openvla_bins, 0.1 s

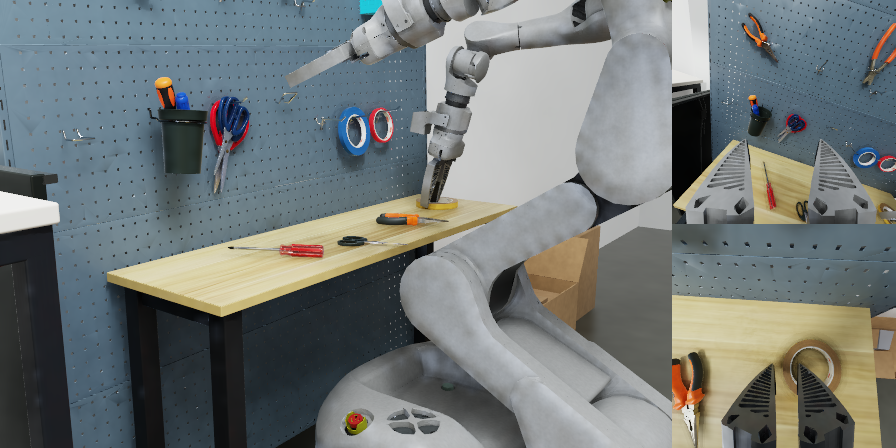R 230 -60 1745, -20 92 34, 56 -18 81, 40. L -36 -257 1166, -73 23 64, 50 -47 73, 119. Camera 339, -1 -98 -21

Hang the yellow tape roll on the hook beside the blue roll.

128 128 128 128 128 127 73 128 128 128 128 128 128 253
